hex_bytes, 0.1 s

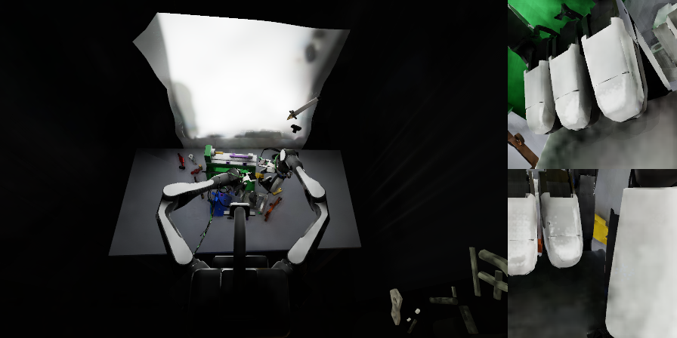R 74 1233 683, -31 69 65, 5 -67 74, 20, tips 40 97 68, 43 50 73, 26 76 4, 40 74 -8, 53 73 -26. L -55 1236 695, -30 30 90, -4 94 -33, 20, tips 37 -96 69, 36 -49 71, 20 -73 12, 33 -72 -2, 47 -71 -16. Camera 1301, 2 86 51, 100 -2 0

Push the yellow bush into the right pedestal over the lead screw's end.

80F7F6809800800800FFF8008008008008008008008008008008008008008008007FC7F27F87FD80D7EAFFF800800800800800800800800800800800800800800800
